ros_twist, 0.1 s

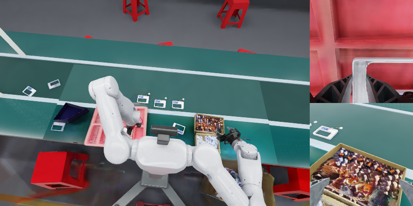R 254 -410 179, 75 28 -59, 36 -93 1, 82. L 229 240 55, -1 17 -99, -100 -3 0, 16. Camera -152 30 1266, 46 3 -89, 10 -99 2

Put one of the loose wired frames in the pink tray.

right_twist: {linear: {x: 0.000, y: 0.000, z: 0.000}, angular: {x: 0.00, y: 0.00, z: 0.00}}
right_gripper: {position: 0.082}
left_twist: {linear: {x: -0.003, y: -0.009, z: -0.014}, angular: {x: 0.03, y: -0.01, z: -0.02}}
left_gripper: {position: 0.000}
